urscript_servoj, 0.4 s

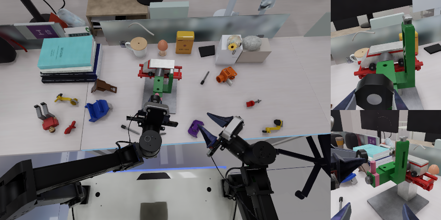R joints 4 22 17 8 -44 3, 218 -178 248, 70 72 0, 72 -70 -4, 53. L joints -65 91 52 31 -60 2, 298 -9 240, 99 -12 -10, -14 -97 -18, 35. Camera 32 -29 793, 39 -3 -92, -4 -100 1
servoj([0.0715, 0.3850, 0.2886, 0.1317, -0.7666, 0.0568]) # right
rq_move(100) # right
servoj([-1.1338, 1.5864, 0.9013, 0.5368, -1.0422, 0.0423]) # left
rq_move(152) # left

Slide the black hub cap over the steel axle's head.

rq_move(98) # right
servoj([-1.1300, 1.7124, 0.8348, 0.9365, -1.0565, 0.0427]) # left
rq_move(255) # left
